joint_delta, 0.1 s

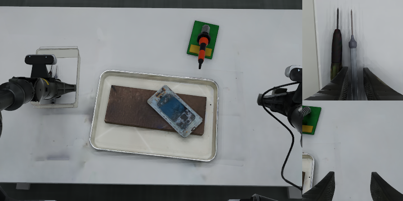R joints -18 54 -39 12 38 -15, 265 -346 224, 66 -10 -74, -15 -99 0, 43. L joints -4 109 -47 -3 8 -4, 372 267 16, 40 0 -92, 0 -100 0, 17. Camera -4 -27 904, 35 0 -94, -1 -100 0

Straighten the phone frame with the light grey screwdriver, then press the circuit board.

R500500500500500500499 L498504500500503500498
